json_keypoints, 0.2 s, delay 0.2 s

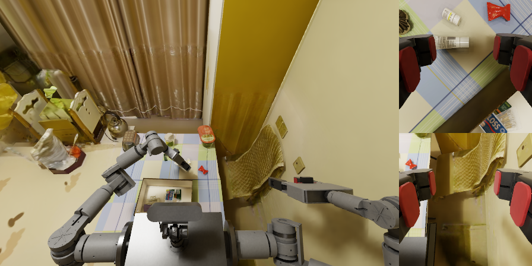R 263 -499 905, 58 1 -81, 0 -100 -1, 106. L 552 26 596, 21 -30 -93, -71 -70 7, 106. Camera -122 -49 1695, 66 -4 -75, -2 -100 3
{"right": {"points": [193.0, -499.9, 1002.1, 263.2, -436.0, 905.4, 263.1, -562.0, 904.1]}, "left": {"points": [526.8, 61.9, 707.6, 506.8, -18.2, 600.1, 596.5, 69.9, 591.6]}}

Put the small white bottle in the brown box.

{"right": {"points": [193.2, -499.9, 1002.2, 263.2, -436.0, 905.3, 263.1, -562.0, 904.1]}, "left": {"points": [597.1, 46.5, 657.7, 572.1, -34.7, 552.1, 680.9, 28.6, 552.7]}}
